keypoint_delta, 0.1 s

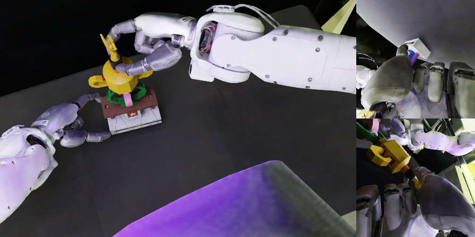R -114 509 324, -82 41 -40, 43 0 -90, 22, tips -29 -81 199, -24 -108 196, -14 -76 99, 6 -79 90, 22 -88 79. L -195 740 297, 61 77 18, -28 -1 96, 83, tips -57 51 198, -55 148 199, -18 73 100, 1 74 93, 22 80 85. Camera 789, 0 93 38, 100 0 0

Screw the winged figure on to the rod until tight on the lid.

R499502499510499480491500519i500500500 L500500500499500504502500495t500500500i500499500r500500500
